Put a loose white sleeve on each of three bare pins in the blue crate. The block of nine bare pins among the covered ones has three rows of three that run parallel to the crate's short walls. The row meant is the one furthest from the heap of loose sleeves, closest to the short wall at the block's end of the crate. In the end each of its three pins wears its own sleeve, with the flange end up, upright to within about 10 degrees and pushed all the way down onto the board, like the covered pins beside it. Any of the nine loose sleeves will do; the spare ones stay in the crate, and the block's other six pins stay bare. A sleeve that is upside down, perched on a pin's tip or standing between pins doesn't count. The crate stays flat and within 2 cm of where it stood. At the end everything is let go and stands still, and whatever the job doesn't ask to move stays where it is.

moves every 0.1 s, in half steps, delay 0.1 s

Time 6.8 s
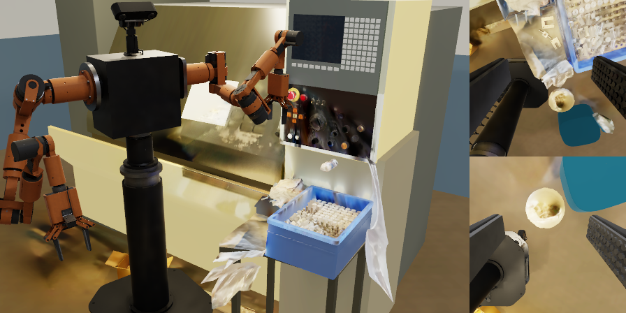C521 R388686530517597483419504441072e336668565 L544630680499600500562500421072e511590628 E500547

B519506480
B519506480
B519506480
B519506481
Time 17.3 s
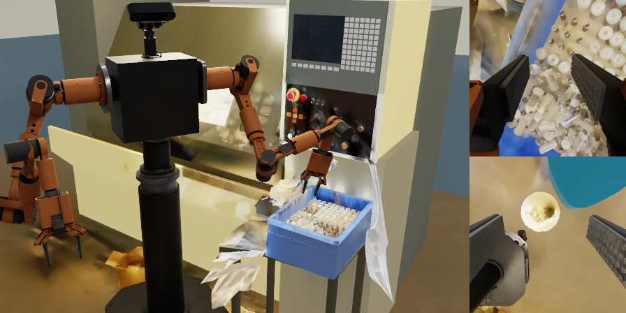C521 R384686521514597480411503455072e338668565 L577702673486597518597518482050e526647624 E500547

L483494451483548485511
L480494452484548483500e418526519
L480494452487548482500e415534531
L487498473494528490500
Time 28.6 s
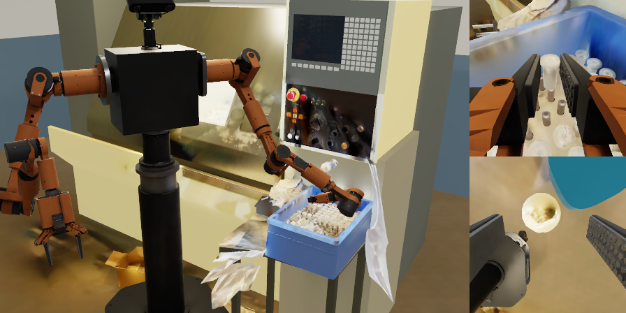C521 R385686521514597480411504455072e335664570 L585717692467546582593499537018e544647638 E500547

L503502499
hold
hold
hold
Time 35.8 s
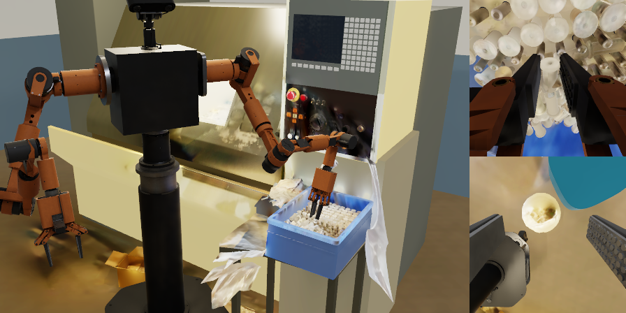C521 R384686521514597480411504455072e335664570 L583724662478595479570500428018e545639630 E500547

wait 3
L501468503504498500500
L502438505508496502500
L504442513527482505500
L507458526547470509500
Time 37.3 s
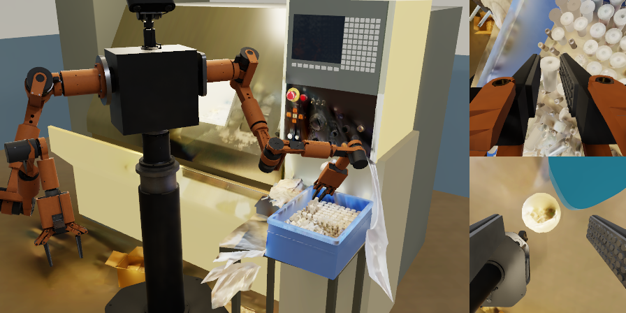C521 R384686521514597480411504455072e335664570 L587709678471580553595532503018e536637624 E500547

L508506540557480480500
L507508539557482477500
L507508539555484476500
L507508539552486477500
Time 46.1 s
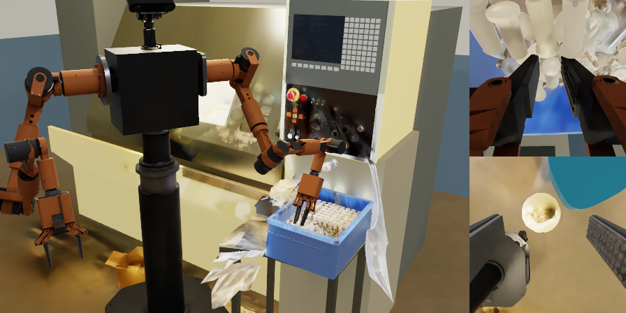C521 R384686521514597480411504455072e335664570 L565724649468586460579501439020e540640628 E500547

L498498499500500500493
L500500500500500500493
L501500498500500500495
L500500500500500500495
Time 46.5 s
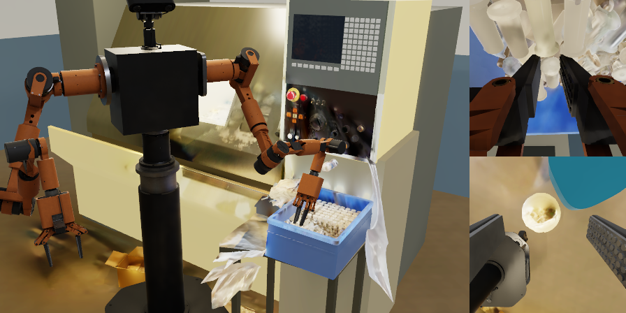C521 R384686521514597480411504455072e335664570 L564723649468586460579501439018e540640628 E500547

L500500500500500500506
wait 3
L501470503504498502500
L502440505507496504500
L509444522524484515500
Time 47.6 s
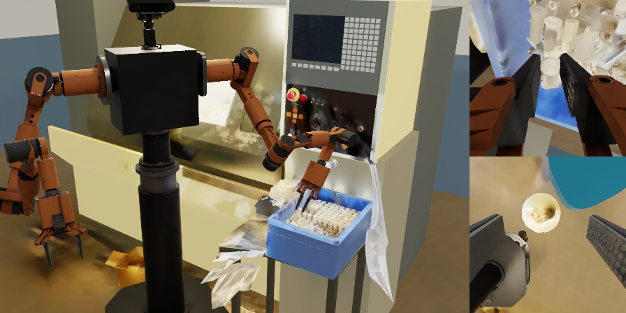C521 R384686521514597480411504455072e335664570 L567711660456588484587537468018e546633625 E500547

L519486550551470519500
L519492550554470517500
L519496550556470513500
L519502550556472509500
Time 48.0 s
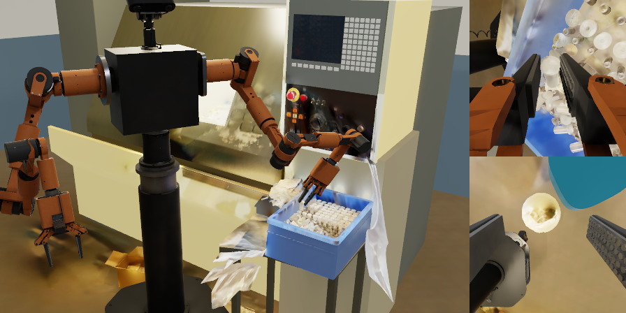C521 R384686521514597480411504455072e335664570 L571709670446584507584553509018e551632627 E500547

L520504553557474507500
L518506552559476503500
L519506555560476502500
L518508557560478497500
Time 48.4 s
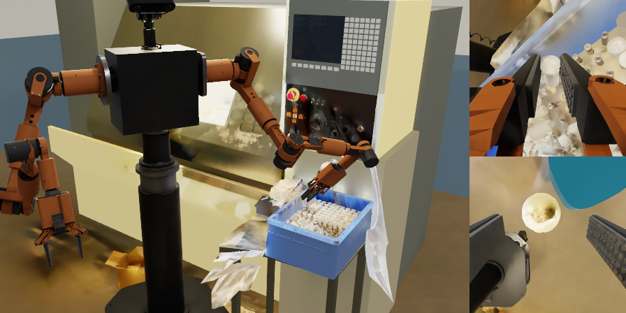C521 R384686521514597480411504455072e335664570 L576710681440573532577542548018e554635632 E500547

L518508561562480493500
L515508557557482493500
L514508556553484493500
L508512533529492497500
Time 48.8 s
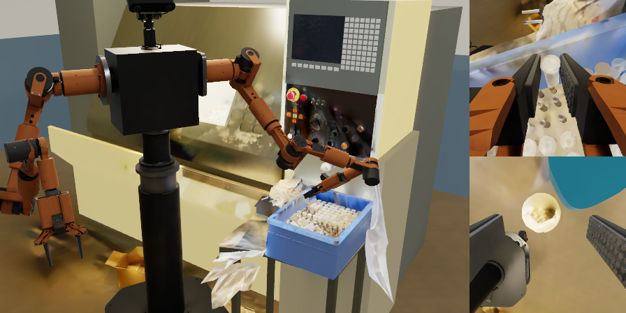C521 R384686521514597480411504455072e335664570 L580712693438559552570510571018e558639639 E500547

L502516510
L500516500
L500512500
L499506502
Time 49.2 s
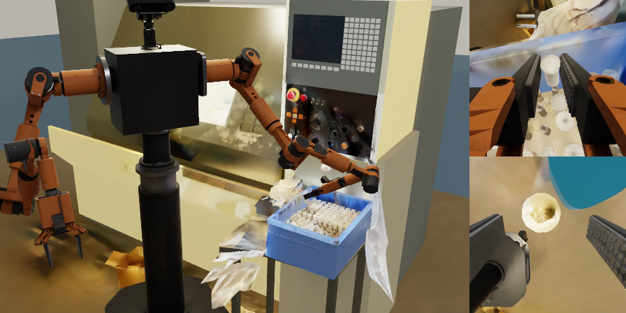C521 R384686521514597480411504455072e335664570 L580715694437556554569508572018e560640643 E500547

hold
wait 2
L501504498
L503506499
L503508499
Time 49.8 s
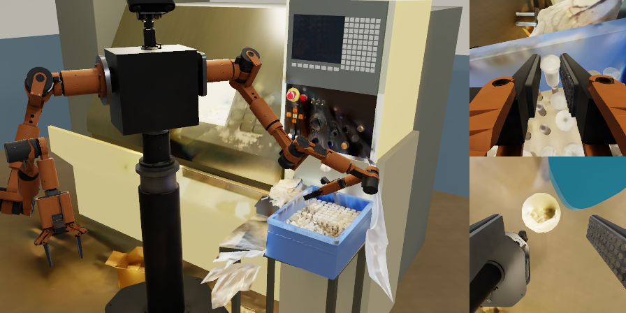C521 R384686521514597480411504455072e335664570 L580716694437556554569508572018e561641644 E500547

L503508499498500499500
L503504499
hold
hold
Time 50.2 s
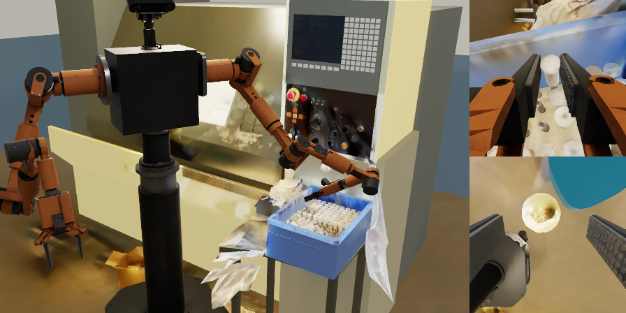C521 R384686521514597480411504455072e335664570 L580717694438557553569509572018e561641645 E500547

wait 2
L500502500
L500504500
L500504500
L499504502501500498500
L500506500
L500506500
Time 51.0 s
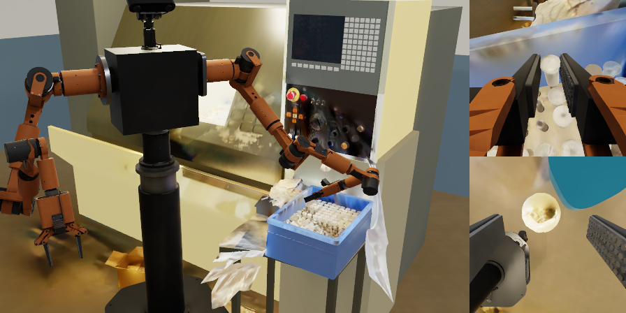C521 R384686521514597480411504455072e335664570 L580718694438557553569508572018e561641645 E500547

L500504500
L500504500
L500504500
L500504500
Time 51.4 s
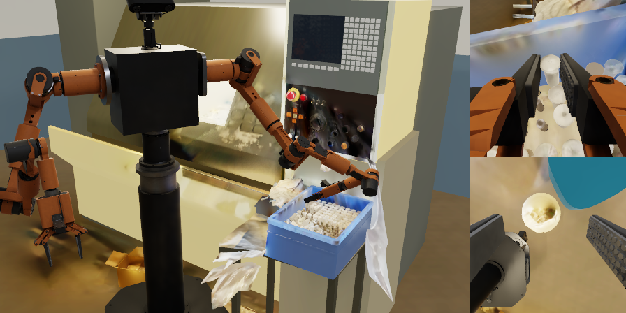C521 R384686521514597480411504455072e335664570 L580719694438557554569508572018e561641645 E500547

L500504500
L500504500
L500504500
L499504502
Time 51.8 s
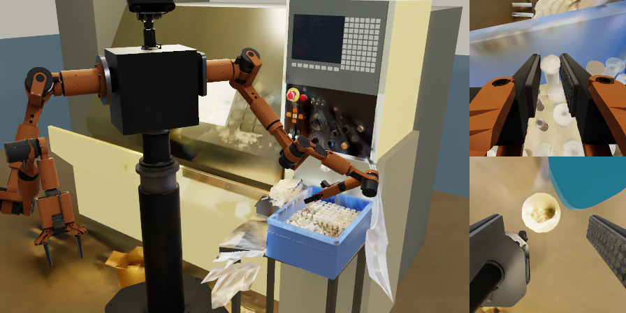C521 R384686521514597480411504455072e335664570 L580720694438557554569508572018e562641646 E500547

L499506502
L500506500
hold
hold
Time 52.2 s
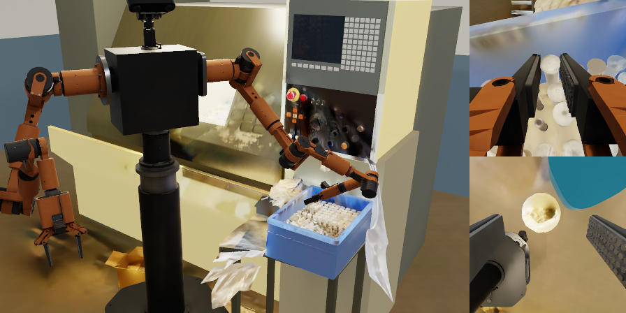C521 R384686521514597480411504455072e335664570 L580721694438557554569508572018e562642646 E500547

hold
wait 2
L500500500500500500514
L500500500500500500510
L504490497500500500508
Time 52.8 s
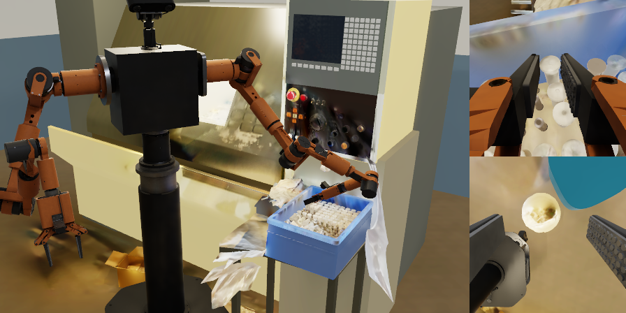C521 R384686521514597480411504455072e335664570 L580721694438557554569508572027e562641646 E500547

L507480495
L519458485500508496500
L532440473502514492500
L540438466504520488500
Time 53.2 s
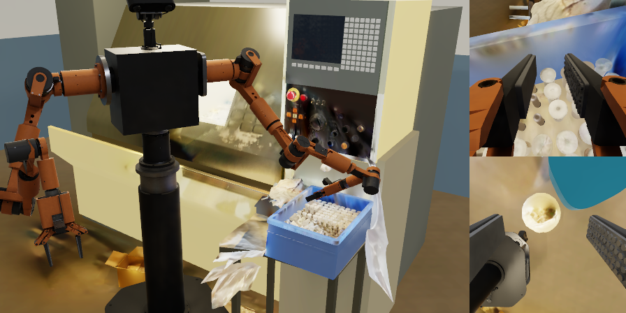C521 R385686521514597480411504455072e335664570 L584713691443559557573506568027e559639641 E500547

L548438464503528486500
L528464476503518490500
L505492491
hold
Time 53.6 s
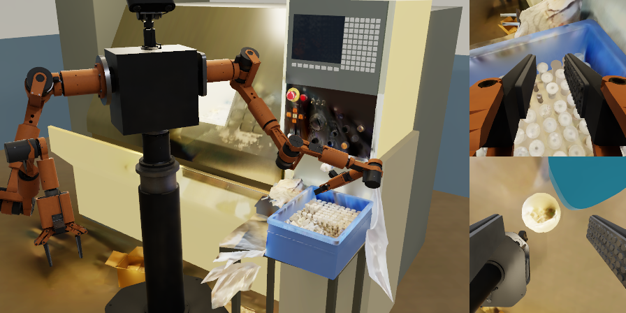C521 R384686521514597480411504455072e335664571 L590705686454561564581500558027e554636633 E500547

hold
hold
hold
hold
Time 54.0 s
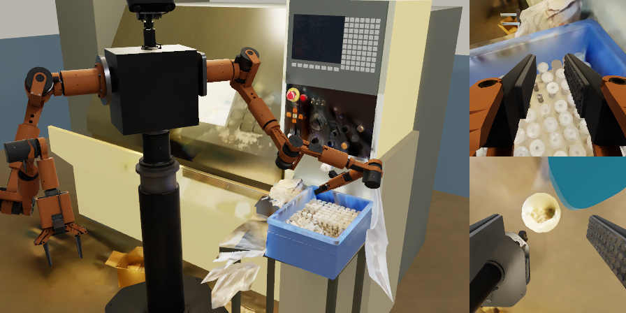C521 R384686521514597480411504455072e335664571 L590705686454561564581500558027e554636632 E500547

hold
hold
hold
hold
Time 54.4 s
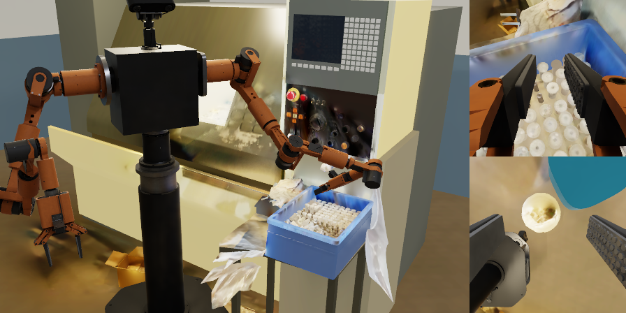C521 R384686521514597480411504455072e335664571 L590705686454561564581500558027e554636632 E500547

hold
hold
hold
hold
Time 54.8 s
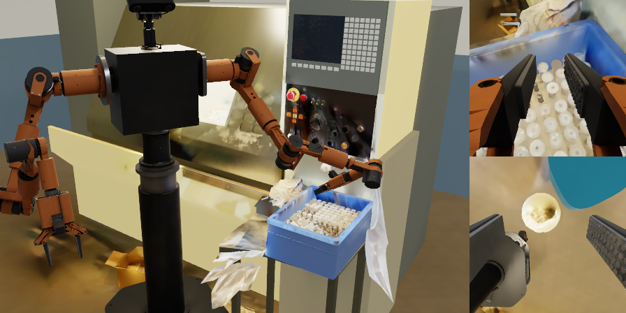C521 R384686521514597480411504455072e335664571 L590705686454561564581500558027e554636632 E500547

done
